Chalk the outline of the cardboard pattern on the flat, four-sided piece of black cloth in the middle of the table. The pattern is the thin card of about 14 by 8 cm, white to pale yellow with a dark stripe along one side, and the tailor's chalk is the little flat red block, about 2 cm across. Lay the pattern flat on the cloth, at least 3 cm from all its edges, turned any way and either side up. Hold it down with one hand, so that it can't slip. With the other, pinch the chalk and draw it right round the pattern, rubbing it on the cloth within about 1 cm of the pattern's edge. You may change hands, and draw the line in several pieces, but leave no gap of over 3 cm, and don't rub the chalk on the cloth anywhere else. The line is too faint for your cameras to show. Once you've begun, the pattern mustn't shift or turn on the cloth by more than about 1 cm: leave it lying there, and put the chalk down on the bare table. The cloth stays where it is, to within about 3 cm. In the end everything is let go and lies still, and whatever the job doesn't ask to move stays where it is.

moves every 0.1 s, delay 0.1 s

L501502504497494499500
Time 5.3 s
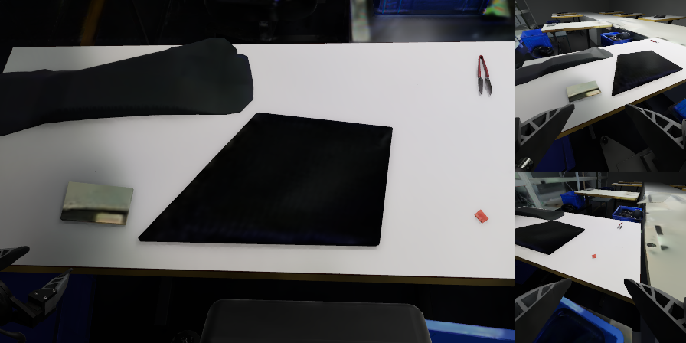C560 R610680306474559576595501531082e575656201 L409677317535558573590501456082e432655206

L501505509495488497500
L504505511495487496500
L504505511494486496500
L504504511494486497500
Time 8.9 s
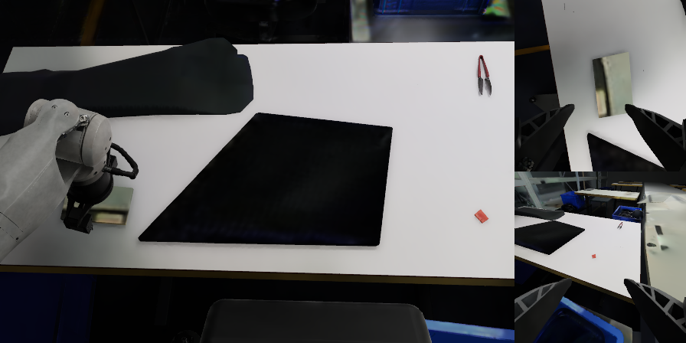C560 R610680306474559576595501531082e575656201 L417700351482598505518498598082e396630277

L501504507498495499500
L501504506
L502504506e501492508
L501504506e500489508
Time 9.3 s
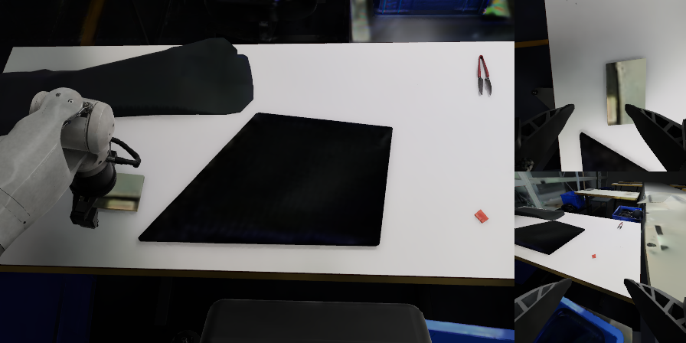C560 R610680306474559576595501531082e575656201 L418702353483599502514500599082e398628281

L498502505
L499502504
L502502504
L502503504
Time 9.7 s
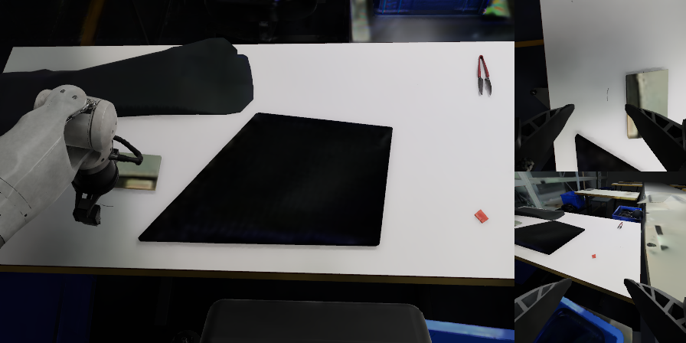C560 R610680306474559576595501531082e575656201 L418703355483599502513500599082e398626284

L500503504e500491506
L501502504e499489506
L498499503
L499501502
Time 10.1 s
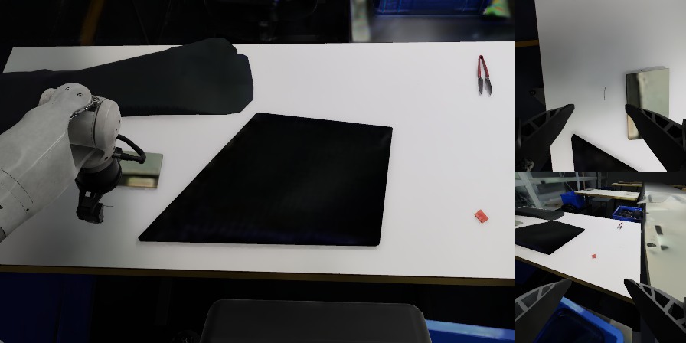C560 R610680306474559576595501531082e575656201 L418703356483598502514500599082e399624285

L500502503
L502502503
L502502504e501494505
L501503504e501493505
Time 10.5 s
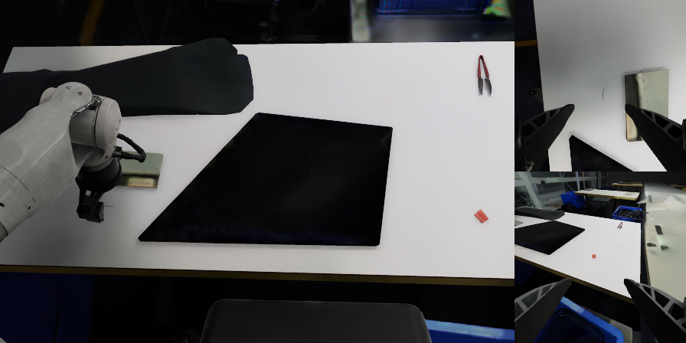C560 R610680306474559576595501531082e575656201 L419704357483599502514500599082e399624286

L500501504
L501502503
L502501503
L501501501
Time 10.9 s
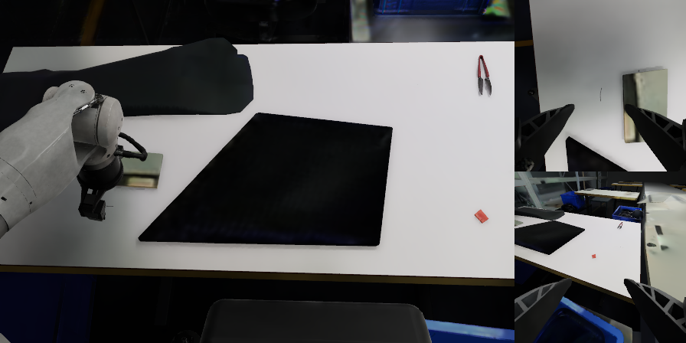C560 R610680306474559576595501531082e575656201 L418705358483598502513500599082e400623288

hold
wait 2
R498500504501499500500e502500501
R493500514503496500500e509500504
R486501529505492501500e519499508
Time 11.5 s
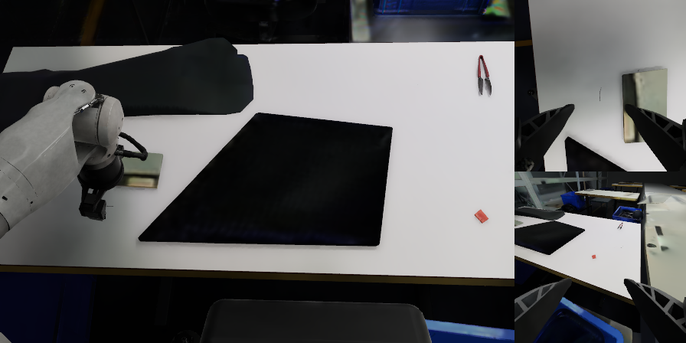C560 R609679308473558577594500533082e577655202 L418705358483598502513500599082e400623288

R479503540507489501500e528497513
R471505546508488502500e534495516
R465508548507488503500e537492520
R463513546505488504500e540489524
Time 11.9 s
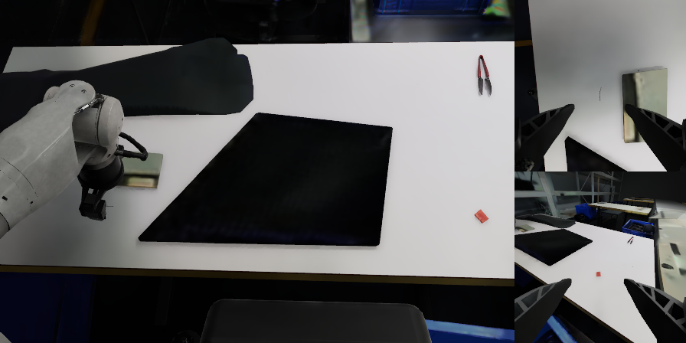C560 R599680327460548578588497547082e589653208 L418705358483598502513500599082e400623288

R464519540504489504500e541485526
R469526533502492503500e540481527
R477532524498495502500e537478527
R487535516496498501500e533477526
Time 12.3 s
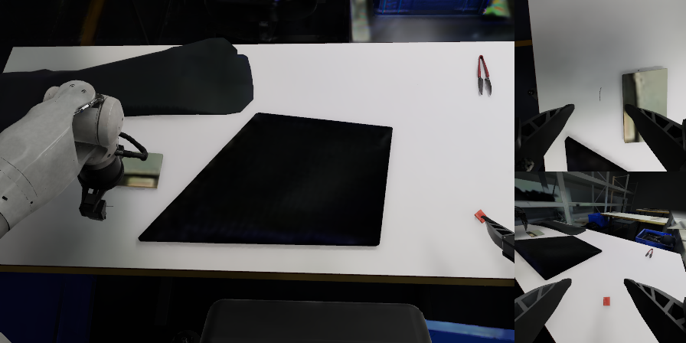C560 R587689342449543575582499557082e605646218 L419705358483598502513500599082e400623288

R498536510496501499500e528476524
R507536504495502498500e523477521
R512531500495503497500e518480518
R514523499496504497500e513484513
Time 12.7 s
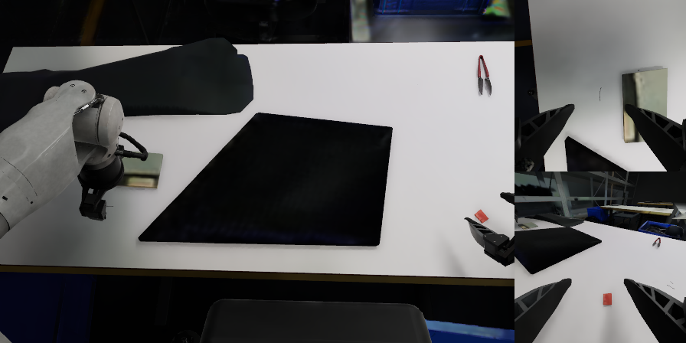C560 R589702345453548574584500554082e615638226 L419705358483598502513500599082e400623288

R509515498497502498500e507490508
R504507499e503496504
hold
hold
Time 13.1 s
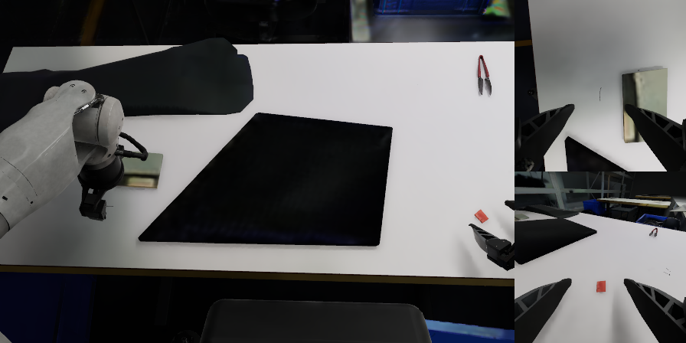C560 R591705344455550573585500553082e617634228 L419705358483598502513500599082e401623289

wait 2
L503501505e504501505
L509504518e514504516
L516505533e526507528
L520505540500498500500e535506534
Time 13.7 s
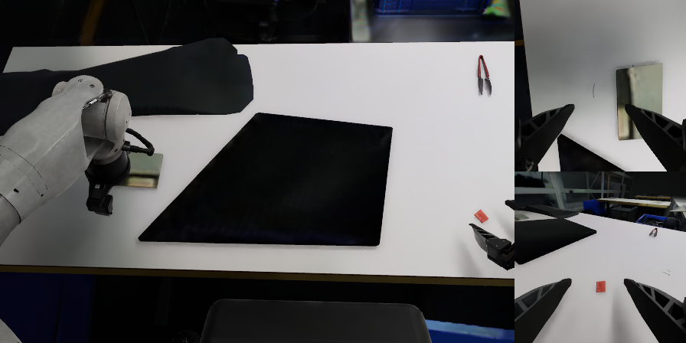C560 R591705344455550574585500552082e618634228 L423707365483599502514500599082e406624294

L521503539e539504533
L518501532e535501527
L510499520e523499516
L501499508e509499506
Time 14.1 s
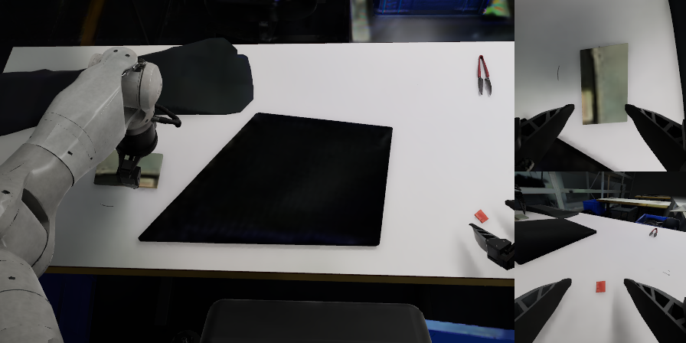C560 R591705344455550574585500552082e618634228 L432708378484599502513500599082e418626304

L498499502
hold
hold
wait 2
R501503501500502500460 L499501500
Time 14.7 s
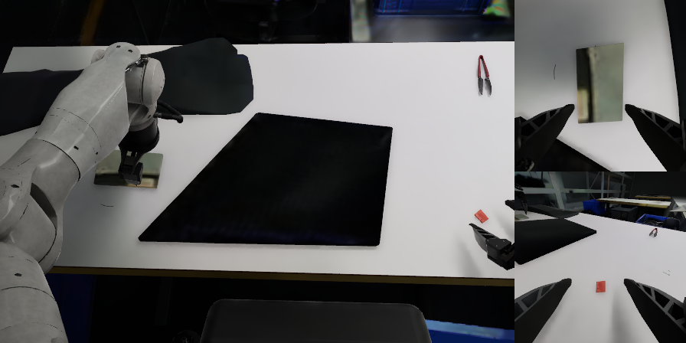C560 R591705344455550574585500552082e617635228 L432708378483599502512500599082e420626305

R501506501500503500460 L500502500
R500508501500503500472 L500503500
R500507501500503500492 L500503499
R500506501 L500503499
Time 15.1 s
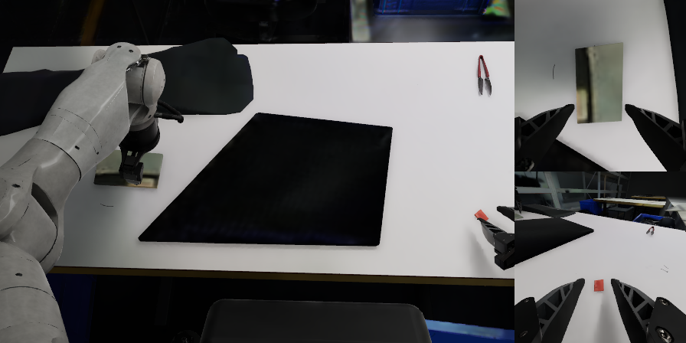C560 R592707345458550576587500548042e616636228 L432708378483599502512500599082e420626305

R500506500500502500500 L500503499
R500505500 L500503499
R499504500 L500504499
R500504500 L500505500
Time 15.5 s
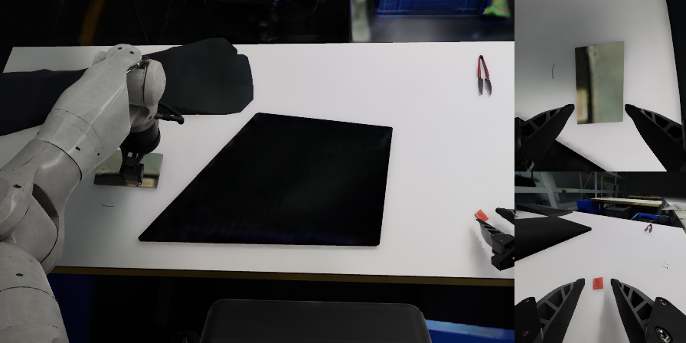C560 R592709346460550577588500547042e616637228 L432709378483599502512500599082e421626305

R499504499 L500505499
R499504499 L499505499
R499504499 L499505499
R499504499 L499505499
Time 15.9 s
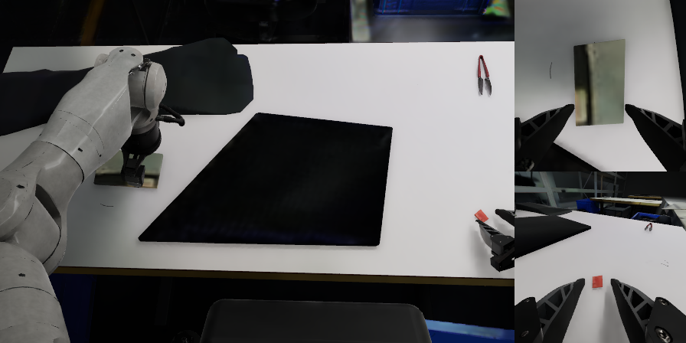C560 R592710346460550577588500547042e615638228 L432710378483599502512500599082e421627306

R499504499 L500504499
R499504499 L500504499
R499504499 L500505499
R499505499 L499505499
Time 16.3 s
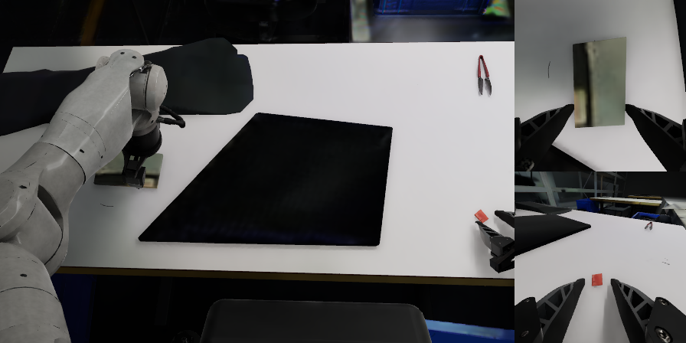C560 R592712345460550577588500547042e615639229 L432712378483599502512500599082e422627306

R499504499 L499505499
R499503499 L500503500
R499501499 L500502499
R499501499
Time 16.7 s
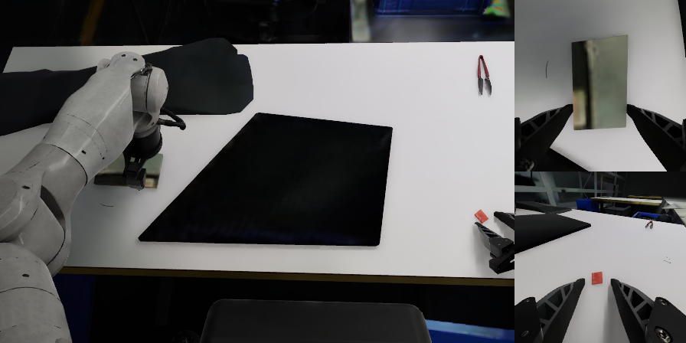C560 R593713345460550577588500547042e614640229 L432713378483599502512500599082e422628306

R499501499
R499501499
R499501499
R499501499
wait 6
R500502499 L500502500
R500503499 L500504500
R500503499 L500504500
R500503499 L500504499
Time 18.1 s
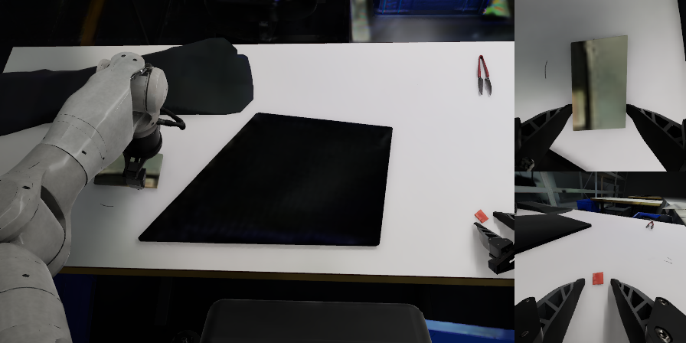C560 R592713345459549577588500547042e614640229 L432713378483599502512500599082e422628306

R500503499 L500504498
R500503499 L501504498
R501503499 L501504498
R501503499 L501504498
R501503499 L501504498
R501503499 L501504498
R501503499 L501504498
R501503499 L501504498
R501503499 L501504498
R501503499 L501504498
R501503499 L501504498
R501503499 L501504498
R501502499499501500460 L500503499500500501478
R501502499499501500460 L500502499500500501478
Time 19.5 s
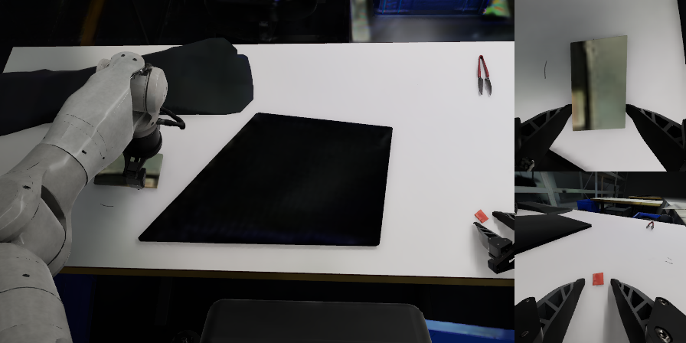C560 R592713345459549577588500547028e614640229 L431713378483599502511500599077e422628306

R502502499499501500471 L501501499500500500484
R502502499500501500484 L501501499500500500484
R502502499500501500484 L501501499500500500484
R502502499499501500484 L501502499
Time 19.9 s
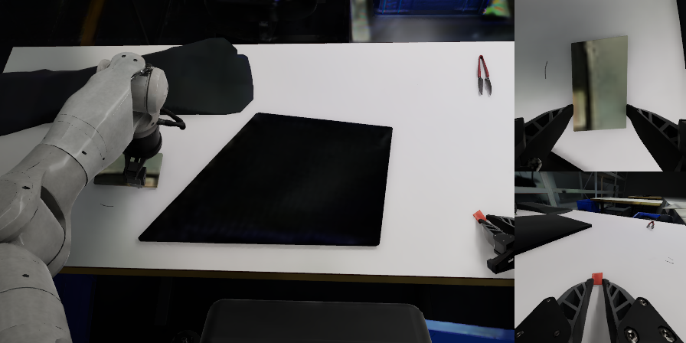C560 R592713345459549577588500547016e614640228 L431713378483598502511499599076e422628305

R502497499 L501496499
R502492499 L501489499
R501488500 L501484500
R501484503 L502482503
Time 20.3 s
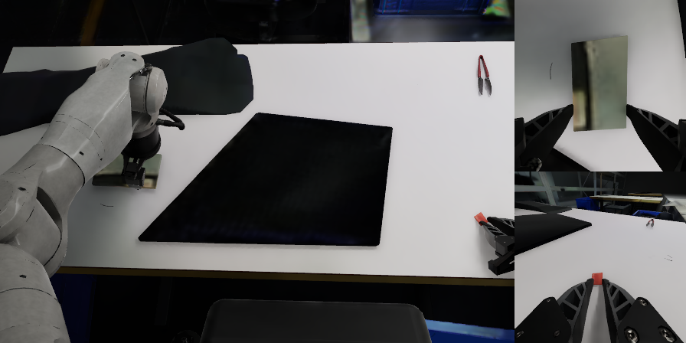C560 R592712344460551576589501546016e615638228 L431710377482598502511500599076e421627305

R501483504 L502482503
R501487504 L502486503
R501491504 L502492503
R501494504 L502497502
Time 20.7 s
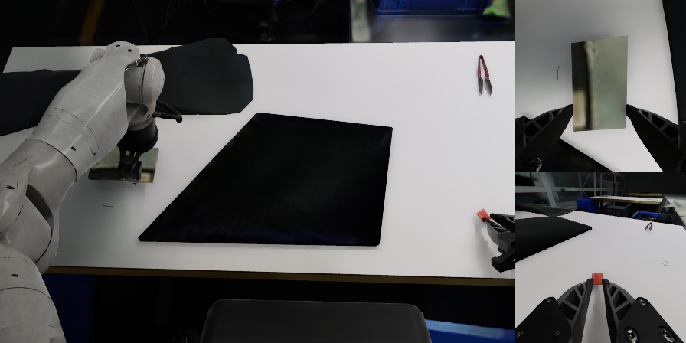C560 R592709344460551576589501546016e616636227 L431706377482598502511500599076e419625305

R501494504 L502497502
R501495504 L502497502
R501495504 L502497502
R500495503 L501498501
R500496502
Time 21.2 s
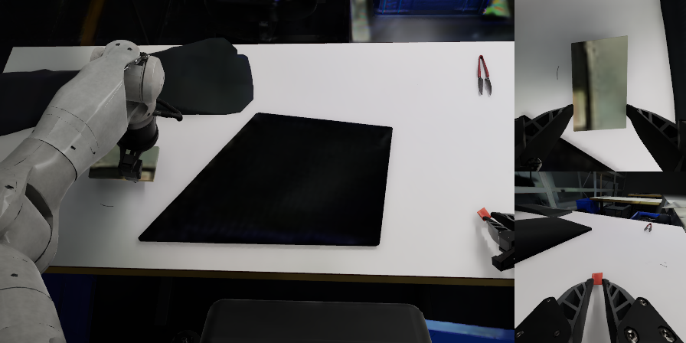C560 R592708345460550577589501546016e616636227 L431706378483598502511500599076e419625305

hold
hold
hold
L504500503500504500490e502499502
L516498510502514502490e505498504
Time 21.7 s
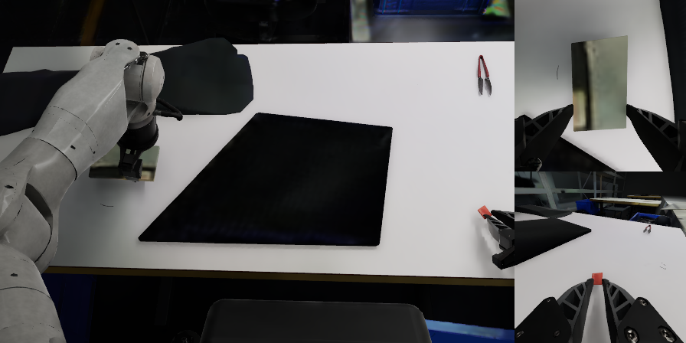C560 R592707345460550577589501546016e616636227 L432705378483598503513500599076e420624306

L534495517505527503490e508496506
L554493520507538503490e509493508
L570493516507547504490e512490510
L583494506506553504490e514489511
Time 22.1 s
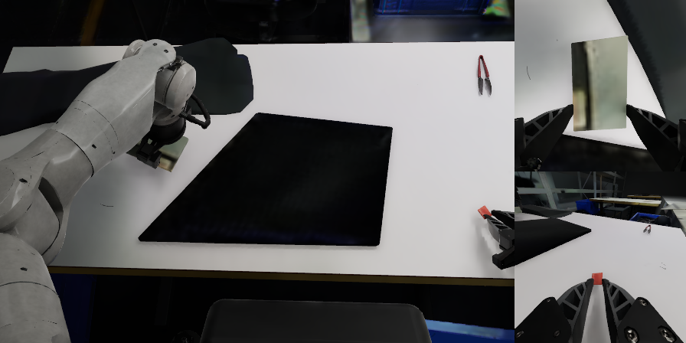C560 R592707345460550577589501546016e616636227 L452703386484597520560493580076e423622308

L589497490503556503490e515488511
L587502473500556503490e515487511
L578507458496553503490e515486510
L562510448494548504490e514487509
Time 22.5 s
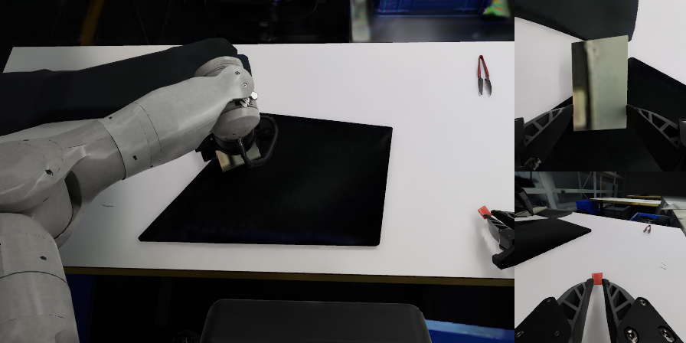C560 R592707345460550577589501546016e616636227 L487703376501596527599496512076e429617313

L543510448493540505490e511489507
L527509455493530504490e509492505
L514505473496517503490e505495503
L504502490499506502490e502498501
